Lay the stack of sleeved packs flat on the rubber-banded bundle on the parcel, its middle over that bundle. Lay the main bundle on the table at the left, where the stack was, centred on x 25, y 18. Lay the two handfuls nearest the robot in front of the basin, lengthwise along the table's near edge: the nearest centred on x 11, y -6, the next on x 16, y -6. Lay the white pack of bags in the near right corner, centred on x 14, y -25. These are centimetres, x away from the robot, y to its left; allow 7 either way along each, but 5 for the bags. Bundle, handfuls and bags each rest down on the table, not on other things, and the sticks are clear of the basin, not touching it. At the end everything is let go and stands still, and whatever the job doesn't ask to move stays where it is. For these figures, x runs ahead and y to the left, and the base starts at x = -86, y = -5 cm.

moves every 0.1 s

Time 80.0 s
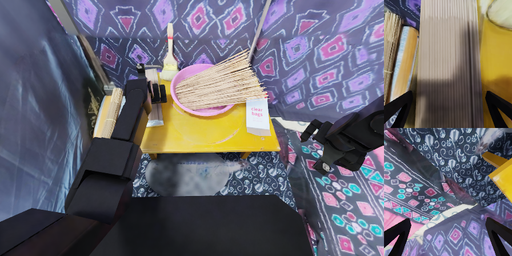C560 R598620300512598513427500569099e641537256 L457633362492587549599500517099e444596262

L499508498
L499509498
L499509497
L499506497
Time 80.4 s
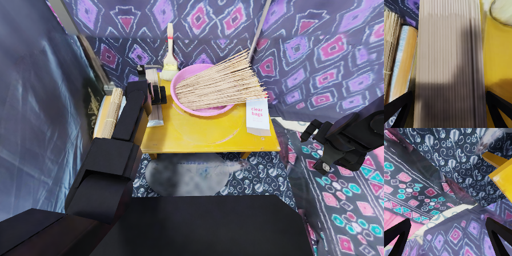C560 R598620300512598513427500569099e641537256 L457635362491586550599500517099e444596262

L499504498
L500504498
L499504497
L499504497
L500504497
L500504497
L500504497
L499504497
L499504498
L500503498
L500504497
L500504497
L500504498499499500495
L500504498499499500495
L500503498499500500492
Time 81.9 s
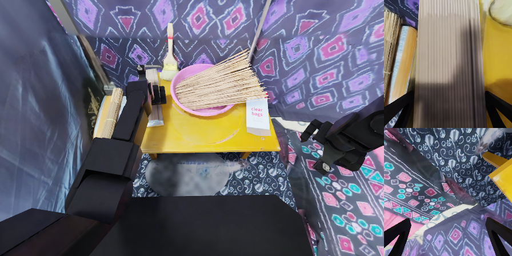C560 R598620300512598513427500569099e641537256 L457635362492586550599500516094e444596262

L500504498499500500492
L500503498499499500492
L500503498499499500492
L500504498499500500492
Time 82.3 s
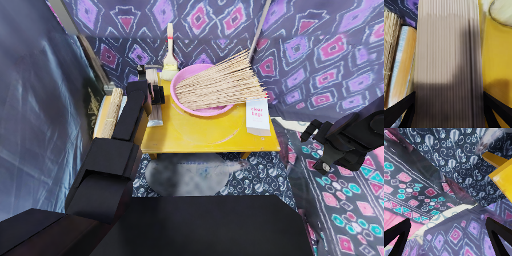C560 R598620300512598513427500569099e641537256 L457635362492586550599500516084e444596262

L500503498499500500492
L500504498499499500495
L500504498499499500495
L500499498499500500506
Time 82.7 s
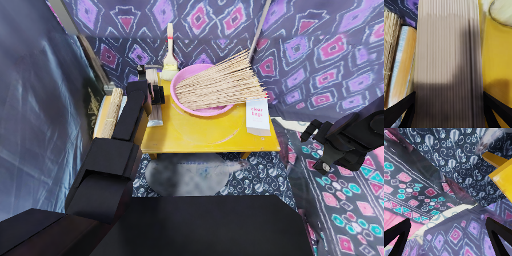C560 R598620300512598513427500569099e641537256 L457635362492586550599500516084e444596262

L500495498
L500485499
L499476500
L498468503
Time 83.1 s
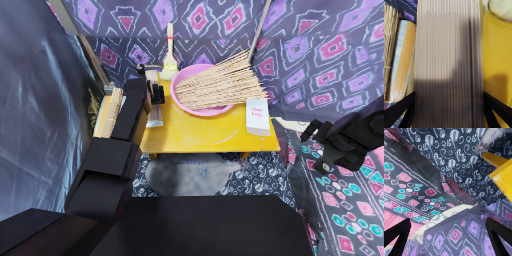C560 R598620300512598513427500569099e641537256 L457632360493589545599499517084e444596262

L497464505504500502500
L499473506504500501500
L500481508505500501500
L499488506503500501500
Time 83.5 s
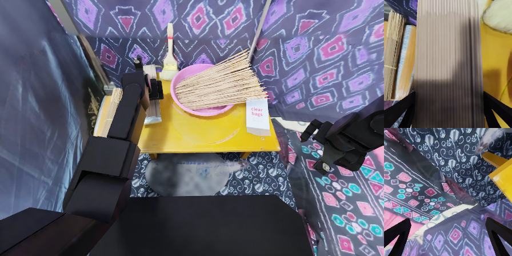C560 R598620300512598513427500569099e641537256 L457627360492588546599500517084e443596263

L499490505
L500490505503500501500
L499490505503500501500
L499490505503500501500
L499490504
L499490504
L500490504
L500490504
L499490504
L500490504
L487490504503502501500
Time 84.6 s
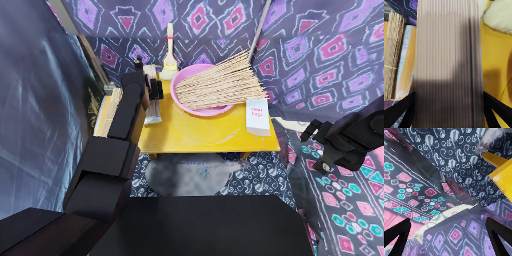C560 R598620300512598513427500569099e641537256 L457627360493588546599500516084e442595262

L474490503503504501500
L460490502502504501500
L455492500502503501500
L463492499502502501500
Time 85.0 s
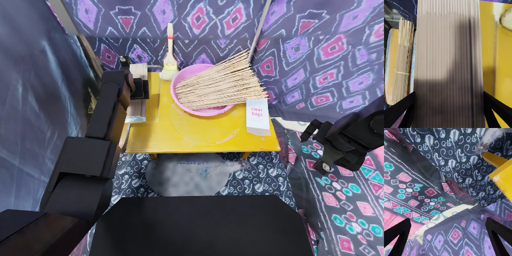C560 R598620300512598513427500569099e641537256 L443625360495588547600501510084e432593261

L465493499502503500500
L465495499502504500500
L458498498501503501500
L458505496500503501500
